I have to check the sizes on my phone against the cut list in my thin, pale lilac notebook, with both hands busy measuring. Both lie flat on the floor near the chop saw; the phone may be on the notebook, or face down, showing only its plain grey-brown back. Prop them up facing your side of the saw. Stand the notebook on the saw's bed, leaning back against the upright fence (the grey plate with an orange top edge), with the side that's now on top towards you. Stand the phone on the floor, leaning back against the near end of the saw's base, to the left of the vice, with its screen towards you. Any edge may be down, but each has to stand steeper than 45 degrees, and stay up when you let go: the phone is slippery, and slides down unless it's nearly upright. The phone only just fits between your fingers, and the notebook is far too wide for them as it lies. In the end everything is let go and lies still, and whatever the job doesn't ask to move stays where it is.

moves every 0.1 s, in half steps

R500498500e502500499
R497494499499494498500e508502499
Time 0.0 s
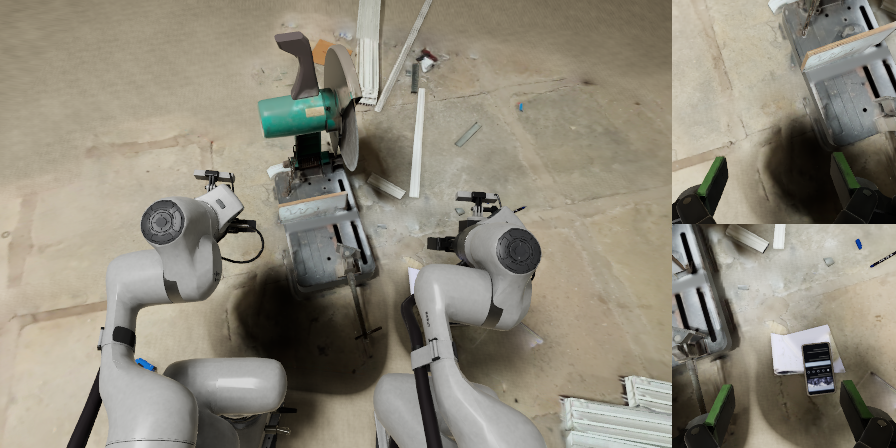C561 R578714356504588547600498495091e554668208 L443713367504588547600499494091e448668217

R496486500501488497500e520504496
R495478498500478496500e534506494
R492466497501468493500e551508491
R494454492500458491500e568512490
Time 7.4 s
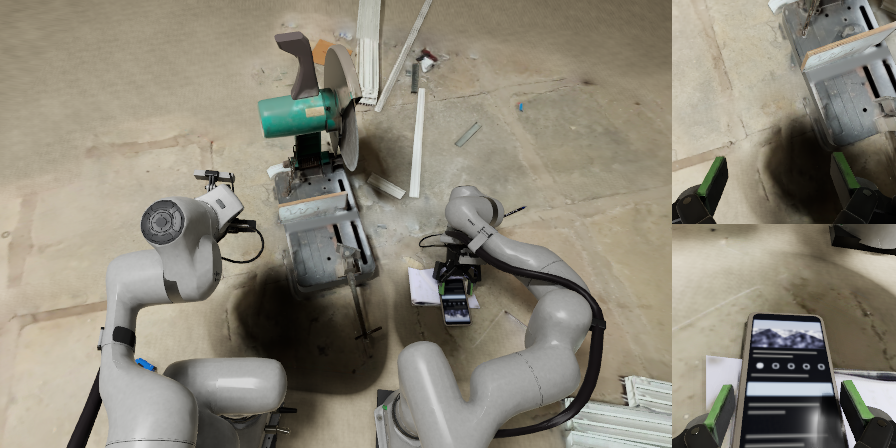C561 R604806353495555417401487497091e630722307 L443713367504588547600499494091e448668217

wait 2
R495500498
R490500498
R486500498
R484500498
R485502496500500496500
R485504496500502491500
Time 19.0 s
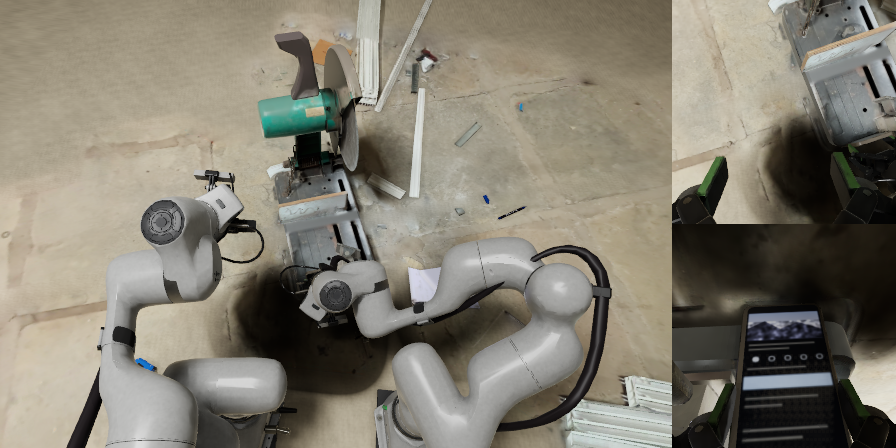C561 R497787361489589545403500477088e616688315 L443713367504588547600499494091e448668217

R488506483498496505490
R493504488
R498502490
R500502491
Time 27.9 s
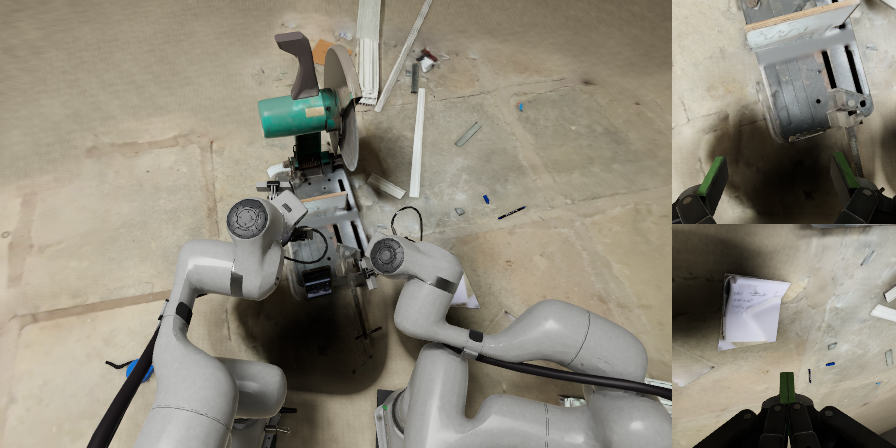C561 R563748359537587533471477593000e633690263 L476726365507593537600493501091e447662223

R554510522506530508500 L588524507494496492500
R556512523508530508500 L590524506492496492500
R557514525508532508500 L595526506492494492500
R561516525508536509500 L605528504492494492500
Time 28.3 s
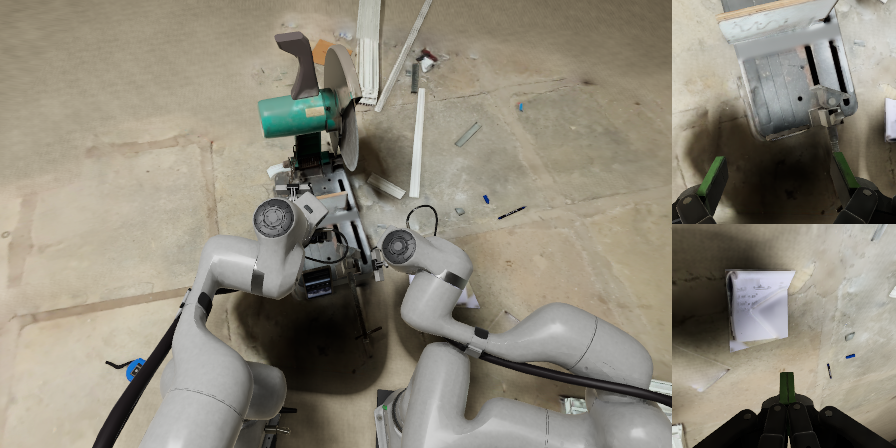C561 R570750359538588528485476596000e633690259 L488729364508594534600491503091e448658228

R552512525508530508500e504514489 L590524506492496492500
R555514526508532508500e506516489 L592526505492496492500
R557516525510532507500 L595528506492494491500
R564520526508536509500 L605532504492494491500
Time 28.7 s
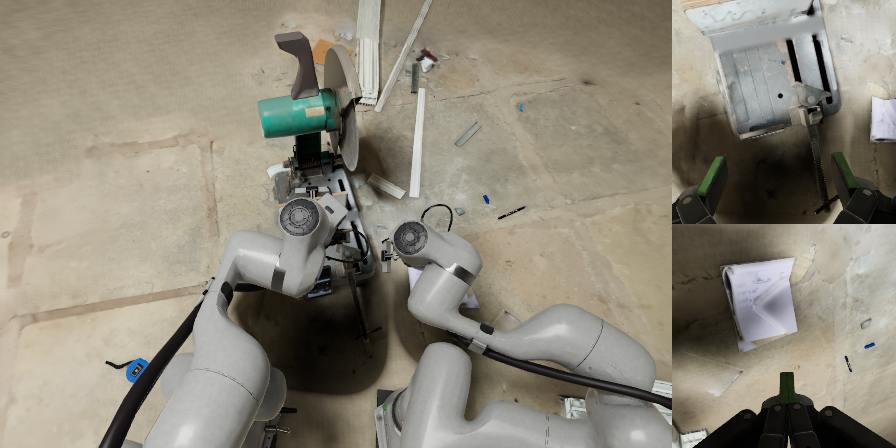C561 R577752360538590523500475597000e633692257 L499733364509594532599489505091e449654234

R554516524510530507500 L591528504492496492500
R556518523508530508500 L593530503492496492500
R559520524508532508500 L596534504492494492500
R563524525508536509500 L606538502490494491500
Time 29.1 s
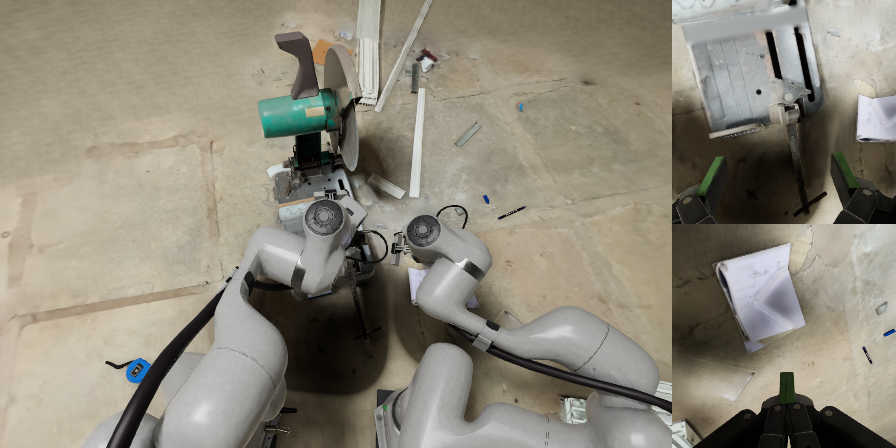C561 R583755361537591518515475596000e634693255 L510738364509595529599488507091e452650241

R554520524510530507500 L590532502492494492500
R555522526510530507500 L591534504490496491500
R555524526510532509500 L594538505490494491500
R558530527509536511500 L600542504490494491500
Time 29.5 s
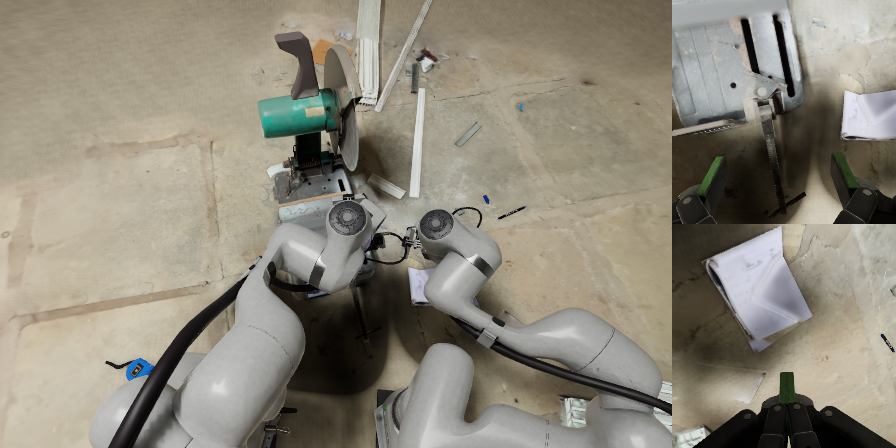C561 R590758361535593514529475593000e634695254 L522742363511596526599487508091e455647249

R551524528510530509500 L586536506492494492500
R550526528510530509500 L584540507492494492500
R550530530511532510500 L585542509492494492500
R555534530512534512500 L592548510490494493500
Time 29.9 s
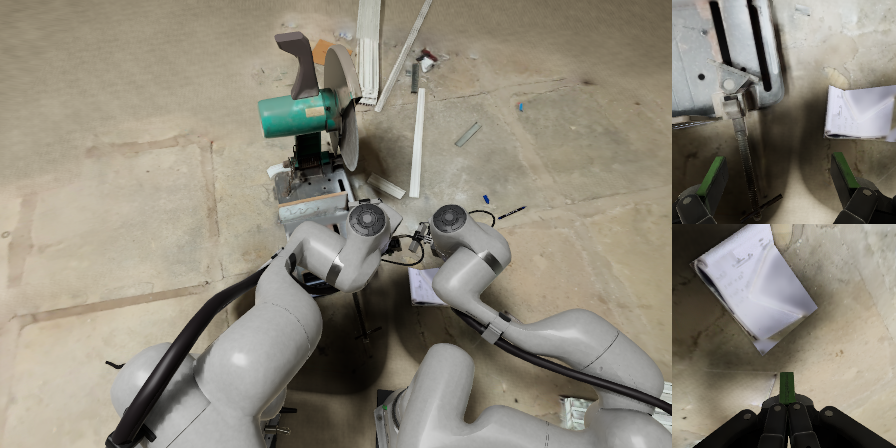C561 R595762362533594509543477588000e634697253 L533748363513597522598484511091e459644259

R550530530511530510500 L577540510493494494500
R550532530511530510500 L577546512494494496500
R552534529511532510500 L578550514494494496500
R555540530511534510500 L585556510491494495500
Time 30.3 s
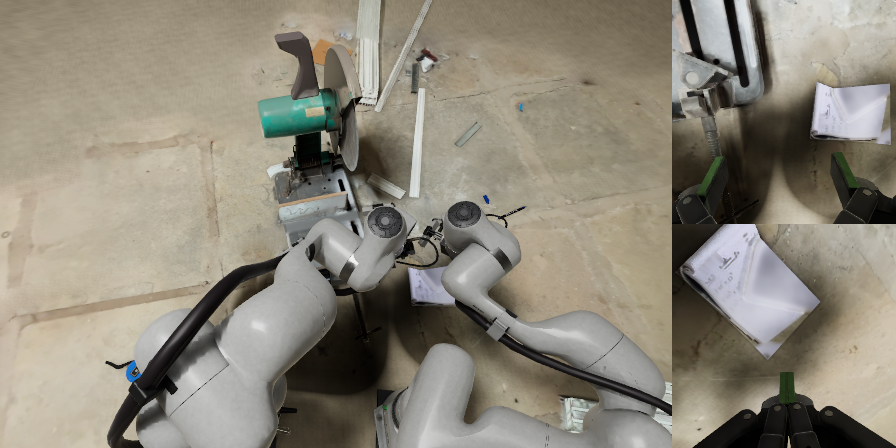C561 R601766362528596505555480581000e635699252 L543755363513597520598484514091e463643270

R548534529512530508500 L574548509493496494500
R550536528512530508500 L577552510490496493500
R550538528511532510500 L578558509490496493500
R554544529511536510500 L585566509490494493500
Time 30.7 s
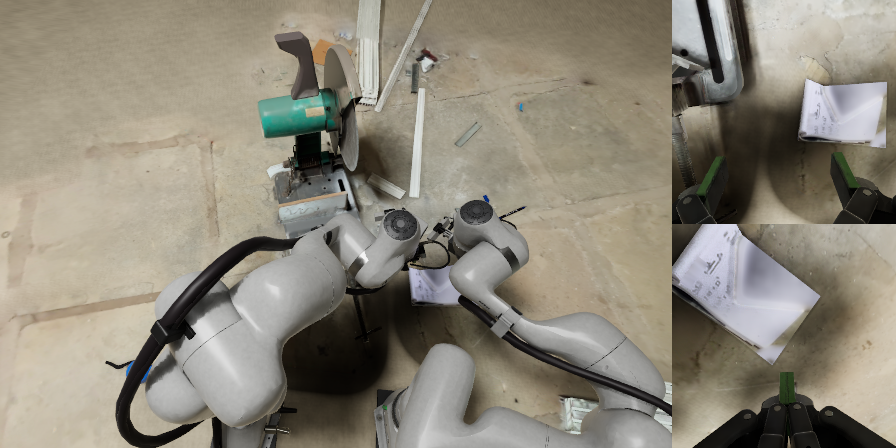C561 R605771363524597502567483573000e635701252 L552762363514598517597484515091e465643284

R550538528510530509500 L575556506492496492500
R550540528510532509500 L575562506490496491500
R550544528511532510500 L575566506490496491500
R554550529511536510500 L579574505490494491500
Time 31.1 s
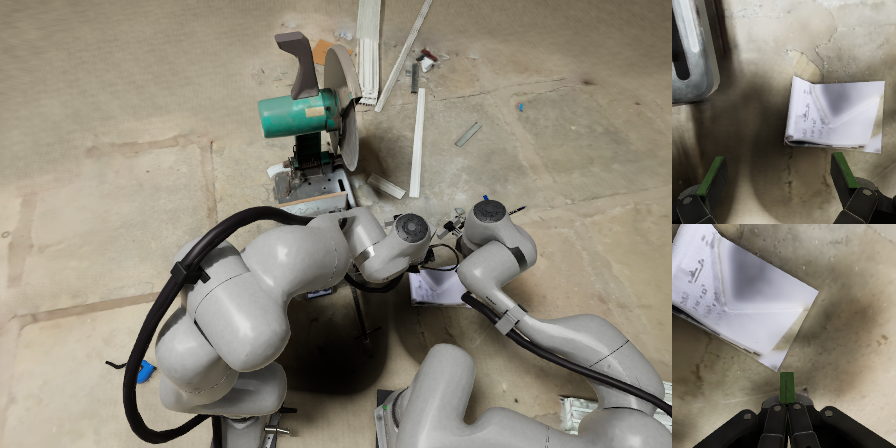C561 R609777364518598499577487563000e636704251 L560771363515598514597483517091e466647300

R549542527512530508500 L569564503490496493500
R549546527512532508500 L566570501490496493500
R549550527512534508500 L563576505490496493500
R551556526511536510500 L564582507493494494500
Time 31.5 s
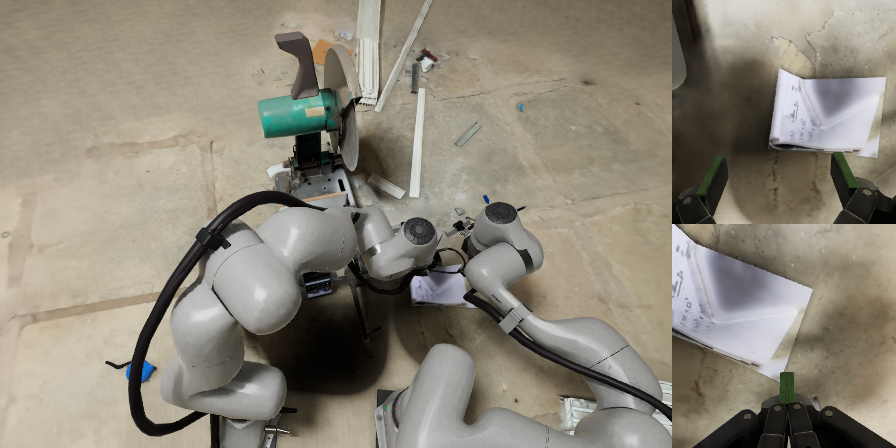C561 R613783365512599497585491552000e637707251 L568781362517598510596482520091e469653313

R548548525510530509500e500508496 L556570508493496494500
R546546526510530509500e500506496 L552568508496496495500
R545544524510528507500 L545560509496496495500
R544540520509528505500 L540554511498496496500
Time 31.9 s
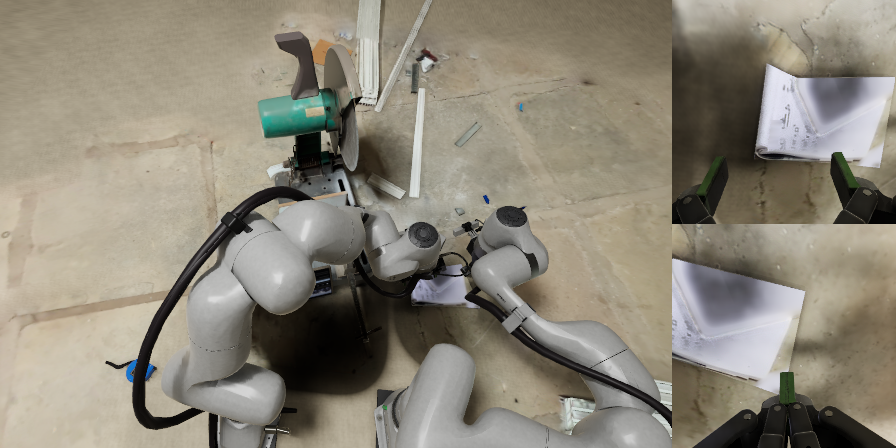C561 R616790366505600497591497542000e637710251 L573791362518598506596481522091e474659322

R541538519508526503500 L537548510
R537532521508524503500 L533540510500496496500
R536528521509520500500e499492498 L528532509
R533520520509516500500e497486499 L522520510
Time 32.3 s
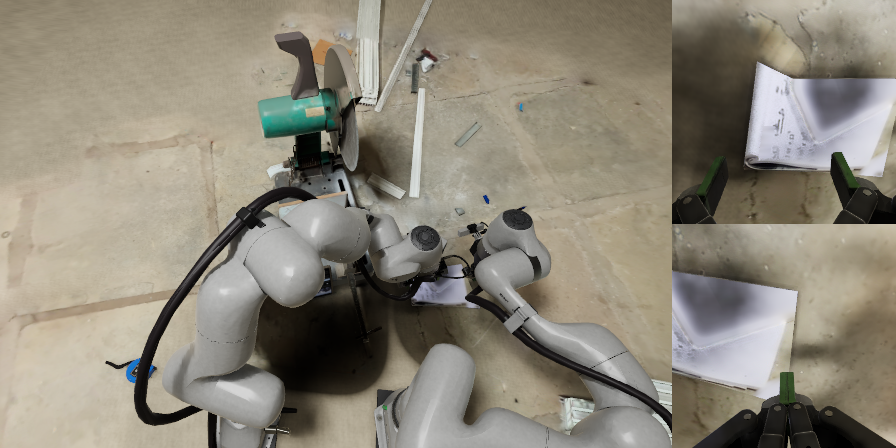C561 R618794366501600497594500535000e637711251 L576797362519598505595481523091e477663325

R533518520508514499500 L517516510
R536518517507516497500 L516516511
R537518514505516498500 L517516510501498497500
R538520516506518499500 L517518510
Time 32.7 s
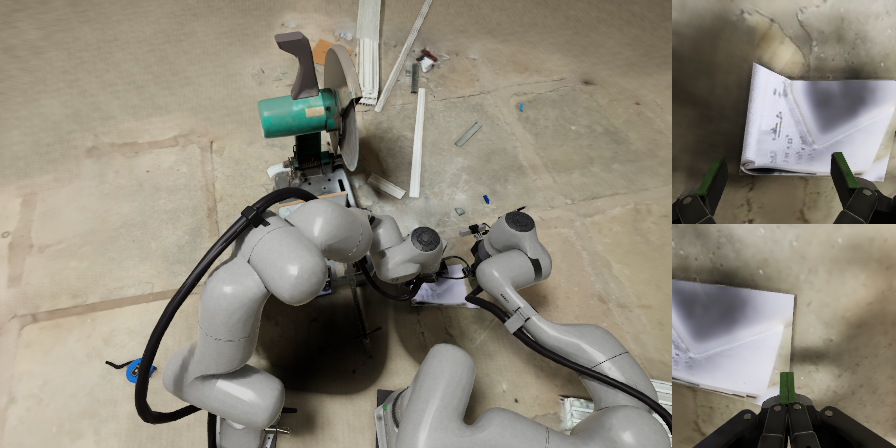C561 R618796366499600497595502531000e637712251 L577799362519598504595481524091e479665327

R538520516506516499500 L517518510
R535516515505514498500e497480503 L515514509
R531512517505512498500e497478503 L512510508
R529508516505510496500 L512504508
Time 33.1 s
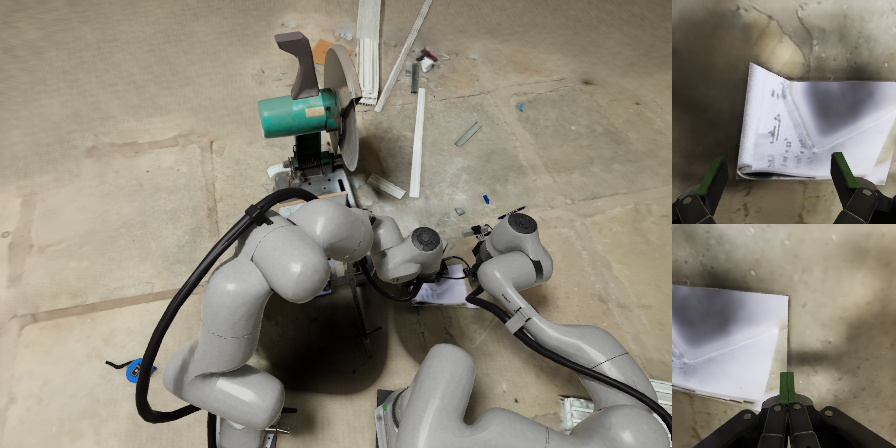C561 R619798366498600498596503529000e638712251 L578801362519598503595481524091e480667328

R530504513505510496500 L510502509
R530502513505510496500 L508500509
R530502513505508496500 L508500509
R528502509504506494500 L508500508
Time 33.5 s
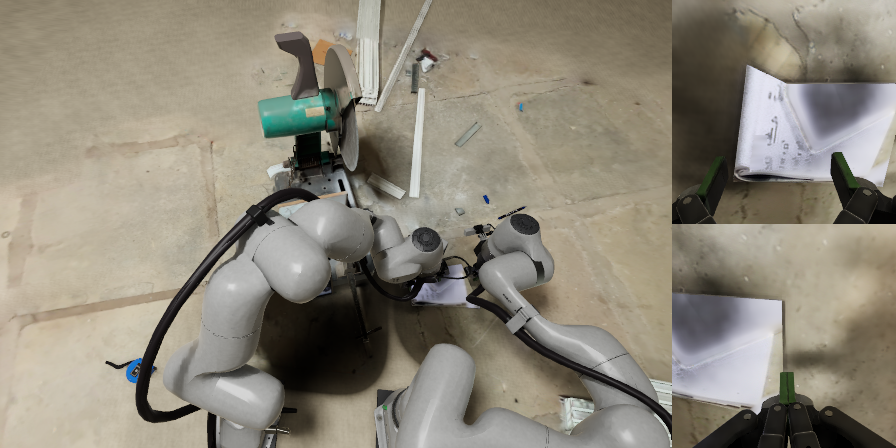C561 R621799368497600500596503526000e637712251 L579801363520598504595480524091e480667328

R522502506501504493500 L504502505
R514500502499502494500
R507500501
hold
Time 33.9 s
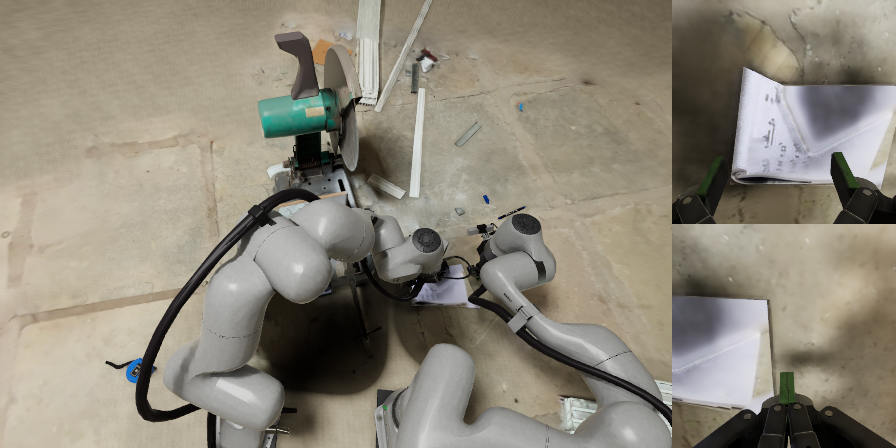C561 R623799368500600500597500525000e637709251 L579801363520598505595479524091e481667328

hold
hold
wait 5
R500516500 L499512498
R499528498 L499524498
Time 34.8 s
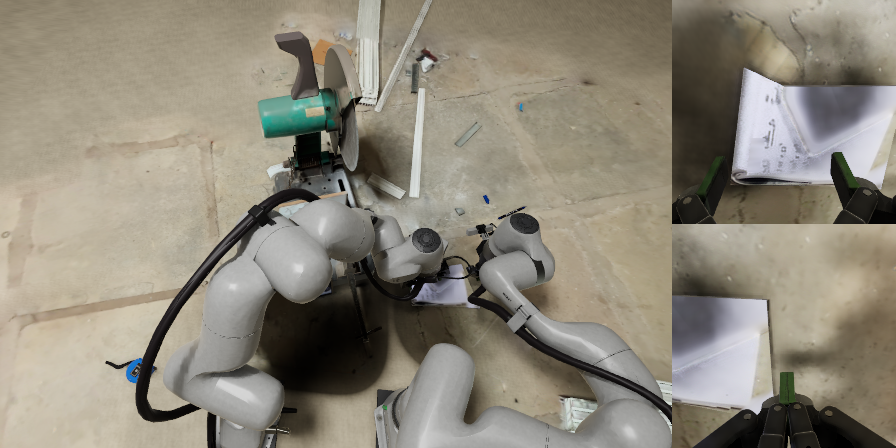C561 R623800368500600499597500525000e637708252 L579801363520598505595479524091e481668328

R501536497503502501500 L498532496
R498530501 L500530496
R495526504 L501528497
R493520505 L502524499
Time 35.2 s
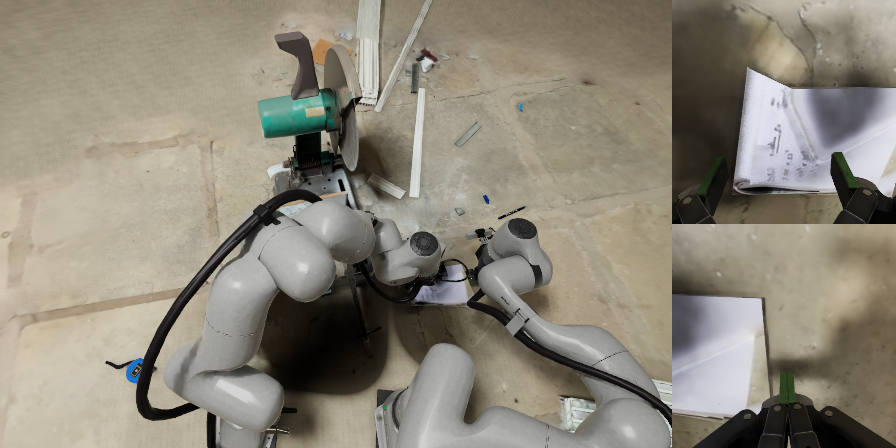C561 R624804367501600499597500524000e637709252 L579806363520598505595479524091e482669329

R494520507 L503520501
R494520507e502508505 L505518502
R494518507e502508505 L505518502
R496516506 L505514502
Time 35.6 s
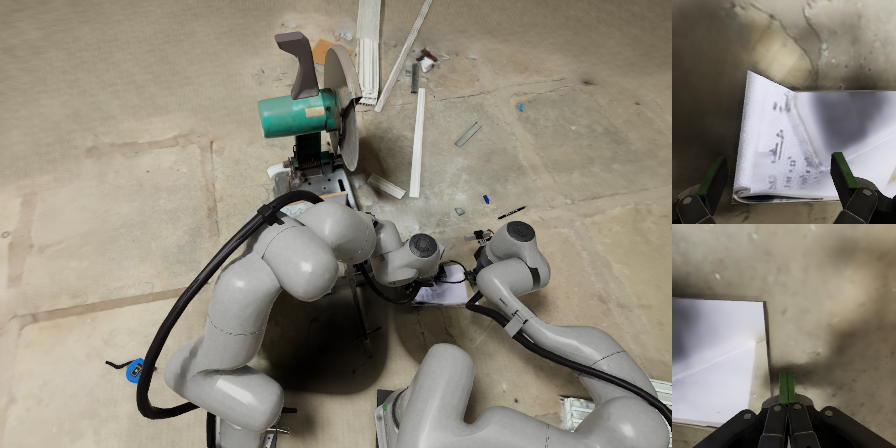C561 R623807367500600500597500524000e638710252 L579808363520598505595479524091e483671330

R498512505 L503512501
R501508506 L503510501
R501506506 L503508501
R501506506 L503506501
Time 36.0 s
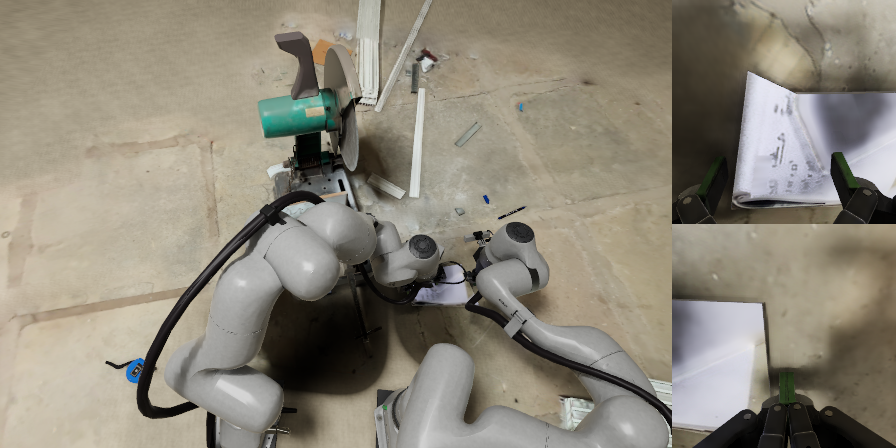C561 R623808367500600500597500524000e638711252 L579810363520598505595479524091e484672330

R498506505 L503504501
R498506505 L503504501
R498504505 L503504501
R498502505
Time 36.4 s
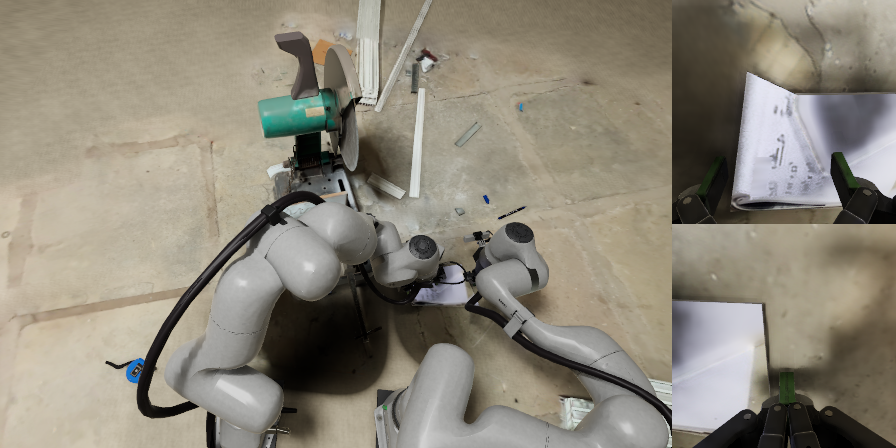C561 R623808367500600499597500524000e638711253 L579810363520598505595479524091e484672331

R498502505
R498502505
R498502505
R497502503
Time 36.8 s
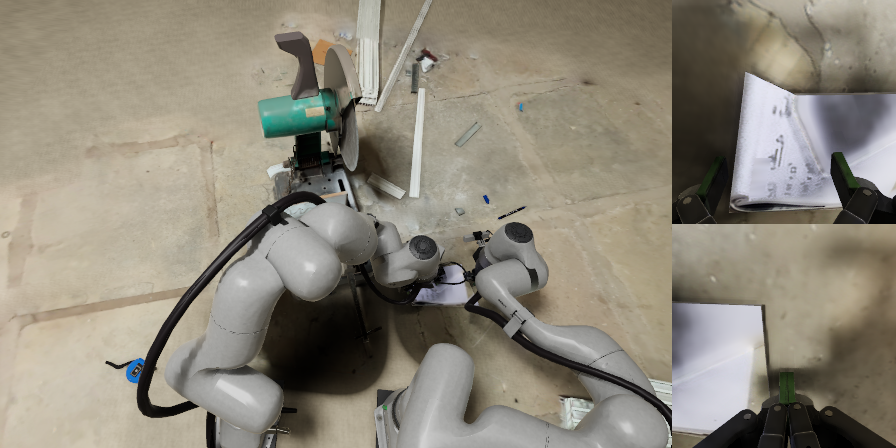C561 R623809367500600500597500524000e638711253 L579810363520598505595479524091e485672331

hold
hold
hold
hold
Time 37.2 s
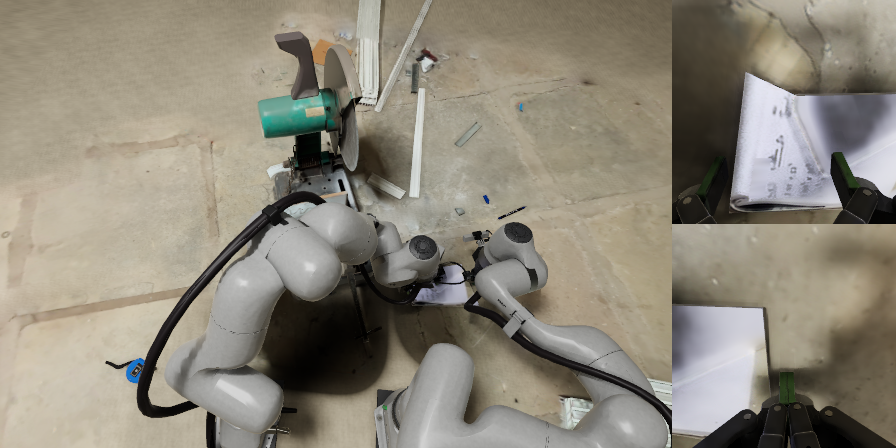C561 R623809368500600500597500524000e638711253 L579810363520598505595479524091e485672331

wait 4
R502500499 L500498500
L503498501
L507498501
L512498501
L516500502
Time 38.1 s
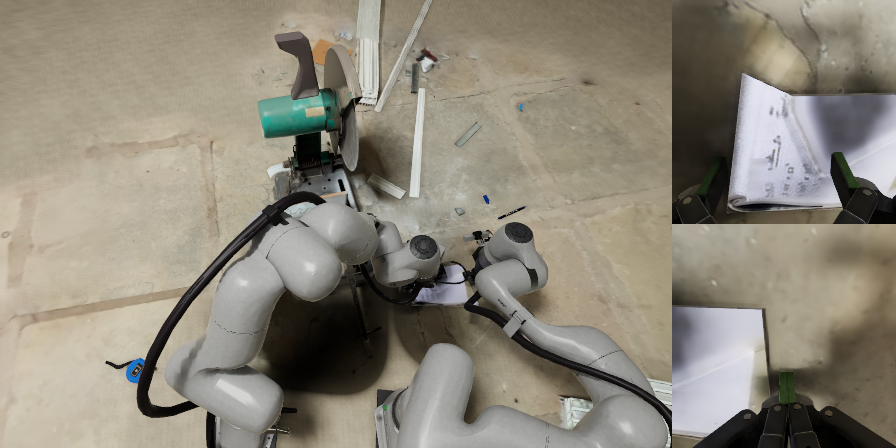C561 R623809368500600500597500524000e638712253 L580810363520598505595479524091e485672331

L518502501
L518504501
L516504502
L514506502
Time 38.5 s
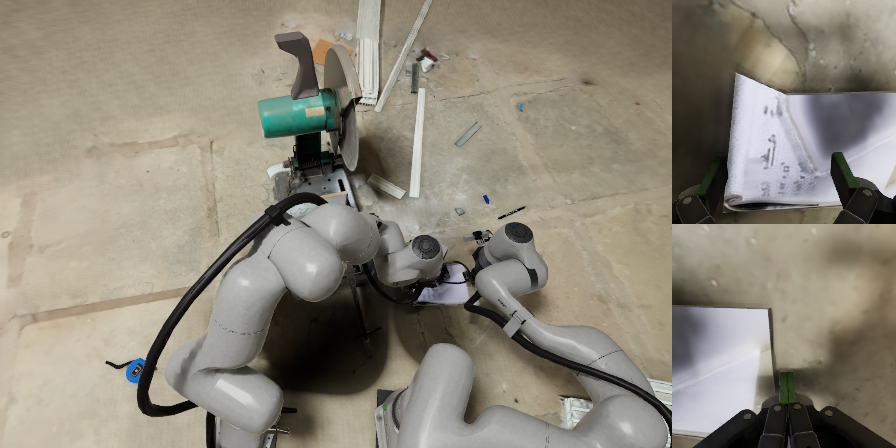C561 R623809368500600500597500524000e638712253 L582809363521598506595478524091e485673331

L513506501
L511508500
L508508499
L506508499
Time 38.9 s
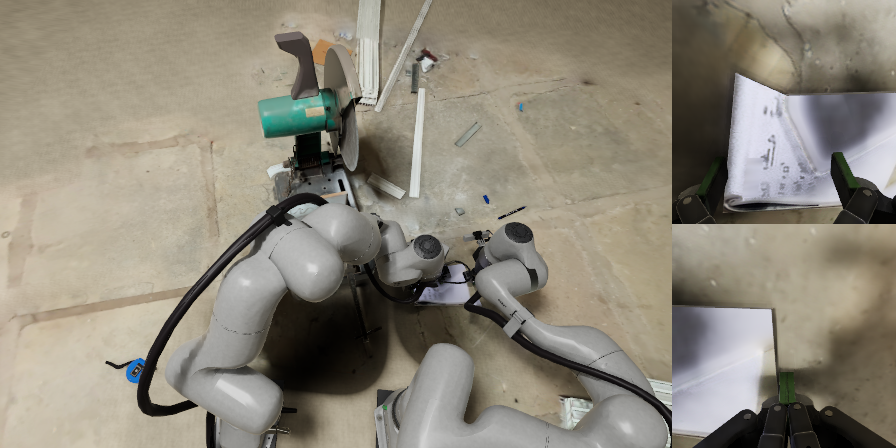C561 R623809368500600500597500524000e638712253 L583809363521598506595478524091e486673331

L506508499
L506506499
L508506499
L508506499
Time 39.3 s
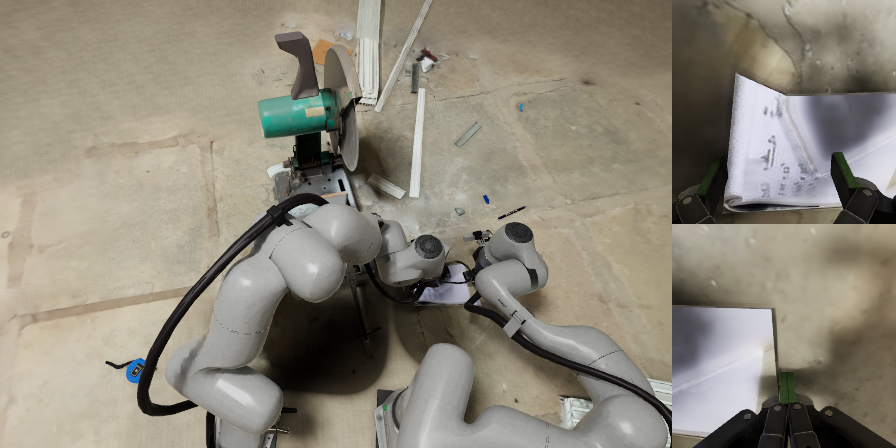C561 R623809368500600500597500524000e638712253 L583810364520598506595479524091e486673331

L508506499
L508504499
L508504499
L508504499
L508504499
L508504499
L499502498
L494500496
L492500497
L485500496
L480500494
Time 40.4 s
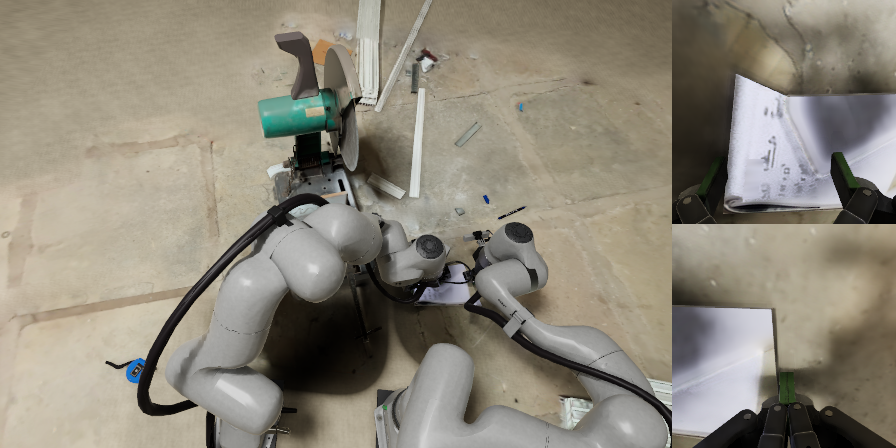C561 R623809368500600500597500524000e638712253 L582810364519598506595480524091e486673331

L480500494
L478498494
L475496493
L477496493
L477498493
L477498493
L477498493
L477498493
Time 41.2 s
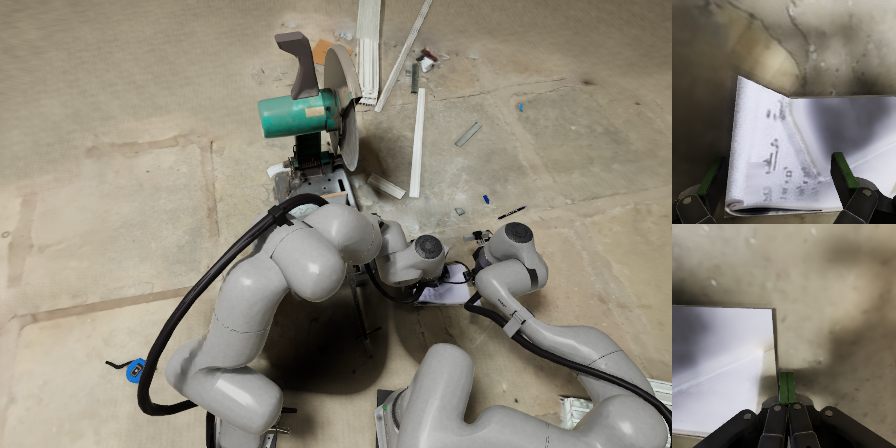C561 R623809368500600500597500524000e638712253 L582811364520598505595480524091e486674331

L477498493
L477498493
L477500493
L480500494
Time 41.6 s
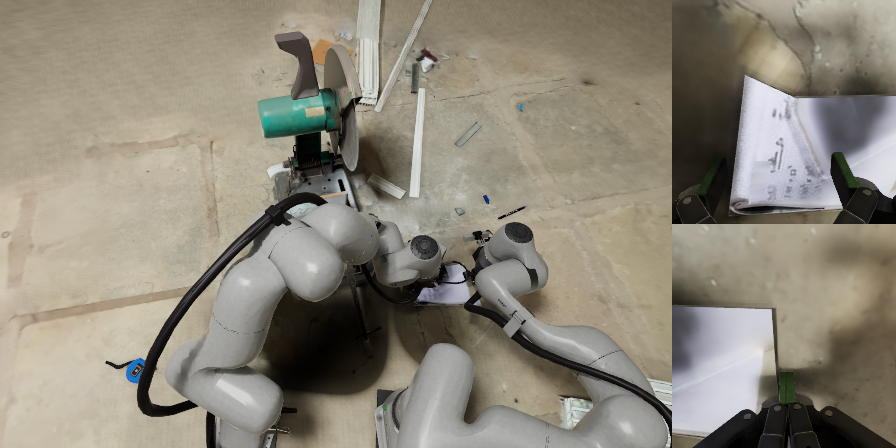C561 R623809368500600500597500524000e638712253 L581811363521598505594478525091e485673331

L485500496
L491500495
L494500496
hold
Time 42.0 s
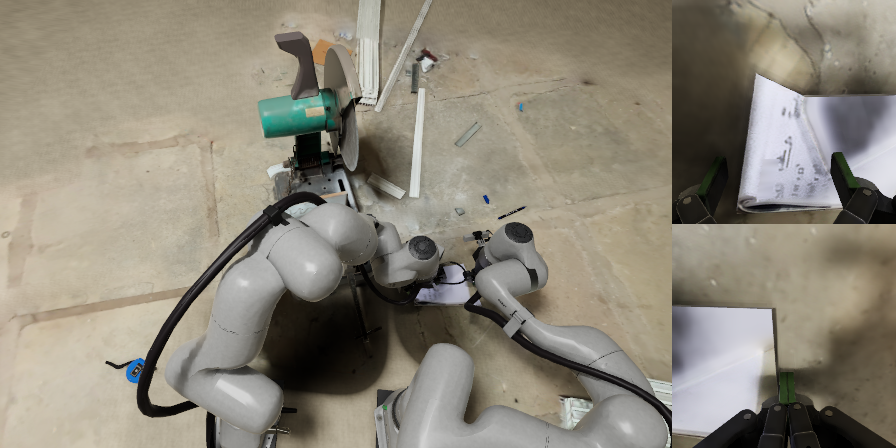C561 R623809368500600500597500524000e638712253 L579811363521598505595479525091e485672330

hold
hold
hold
hold
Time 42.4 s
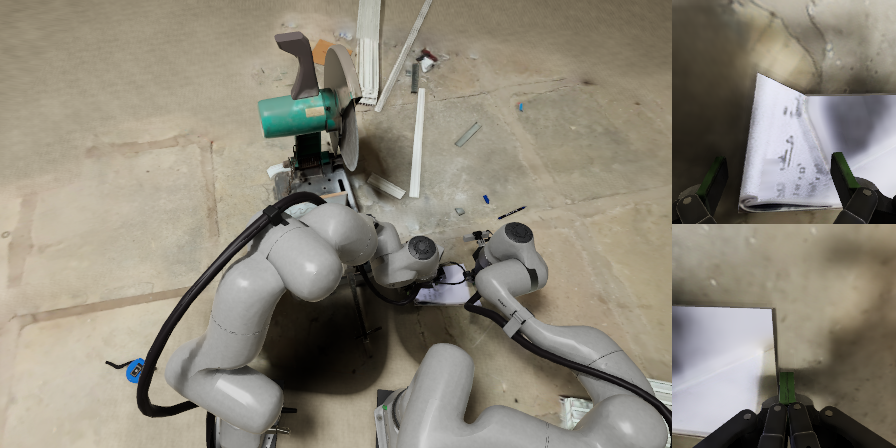C561 R623809368500600500597500524000e638712253 L579811363521598505595479525091e485672330

L503498501
L505498502
L510498502
L512498503
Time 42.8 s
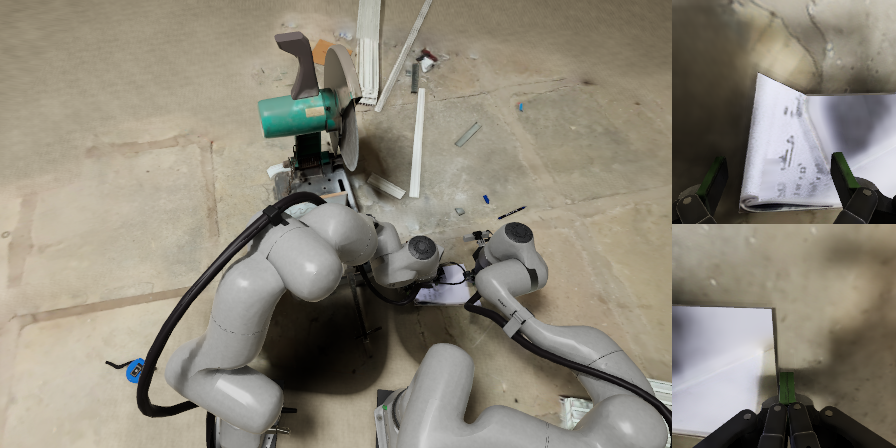C561 R623809368500600500597500524000e638712253 L579811363520598505595479524091e485672330

L519498503
L524498505
L528498505
L534498507
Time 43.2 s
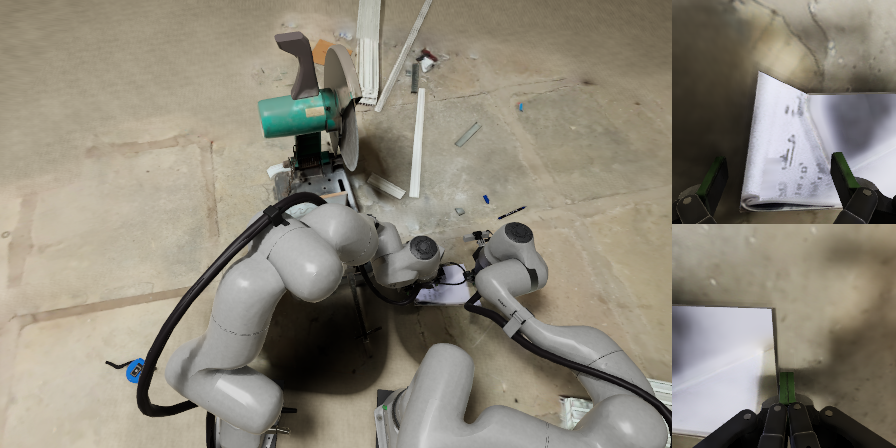C561 R623809368500600500597500524000e638712253 L579811362519598505595480524091e485672330

L536498508
L537498510
L533498512
L532500512
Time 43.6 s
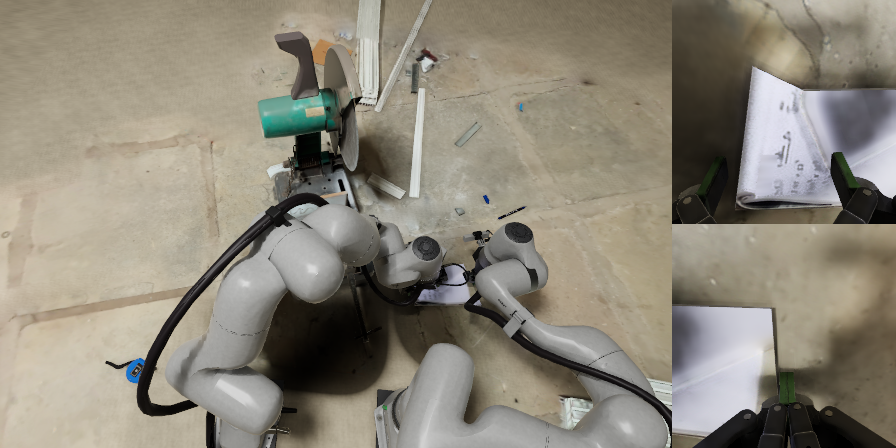C561 R623809368500600500597500524000e638712253 L580811362519598504595481524091e486673330

L528498514
L528498514
L528498514
L525500511
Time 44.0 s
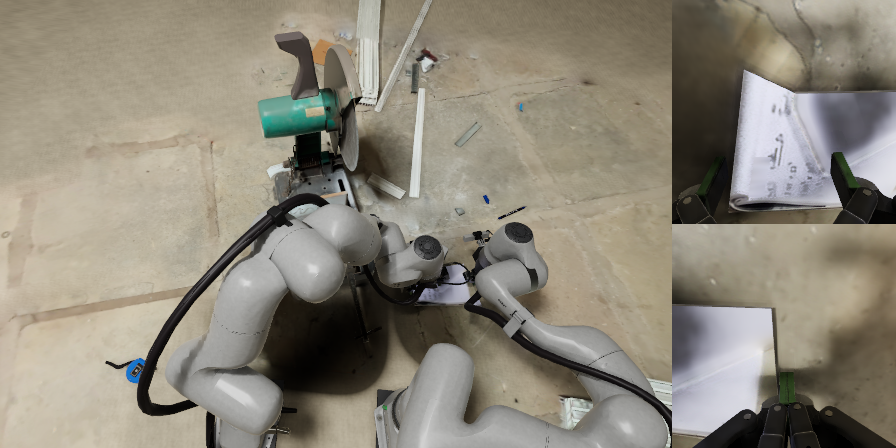C561 R623809368500600500597500524000e638712253 L582811363519598505595480524091e486673330

L518500507
L508502503
L508500503
L508500503
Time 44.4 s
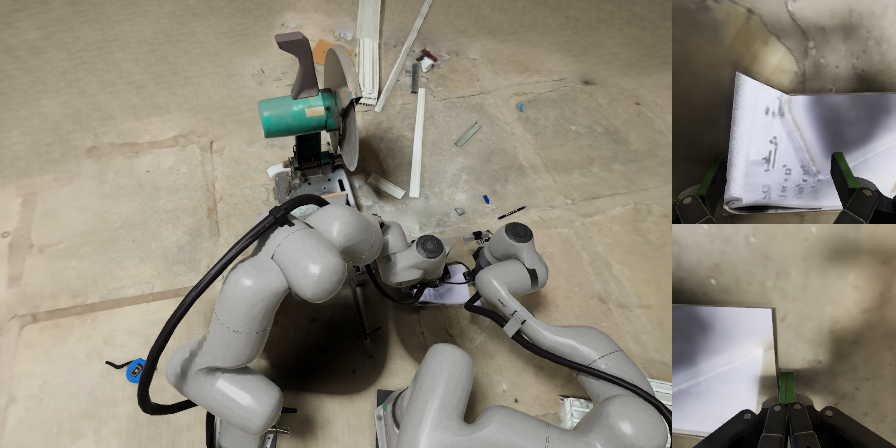C561 R623809368500600500597500524000e638712253 L583811363519598505595481524091e487674331

L508500503
L508500503
L508498503
L508498503
L508498503
L507498501
L507498501
L507498501
R500502500 L507498501
L507498501
R500504500 L508498503
R500504500 L510498502
L512498503
R500504500 L514498502
R500504500 L512498503
R500504500 L512498503
R500504500 L512498503
L512498503
R500504500 L512498503
L512498503
L512498503
L512498503
L512498503
L512498503
L512498503
L512498503
L512498503
L514498502
L516496502
L516494502
L516494502499502498500
L516492502497502497500
L516490502495502498500
L516486502492502497500
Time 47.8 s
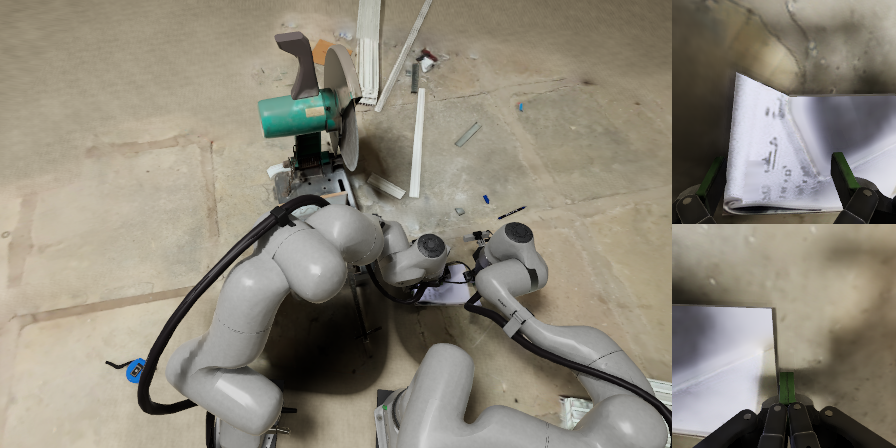C561 R623809368500600500597500524000e638712253 L583811363518598504595482524091e487674331

L516484502490502498500
L516480502485500496500
L516476502482500495500
L516474502481500491500
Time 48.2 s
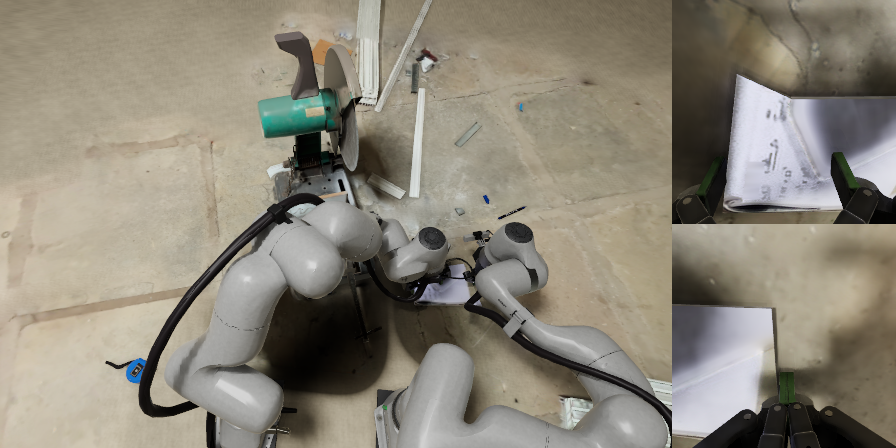C561 R623809368500600500597500524000e638712253 L583811363517599497595485526091e485676333

L516474502479500492500
R497504499e500492504 L516474502478500490500
R497504499e500492504 L516474502478500490500
R497504499 L518474501476500491500
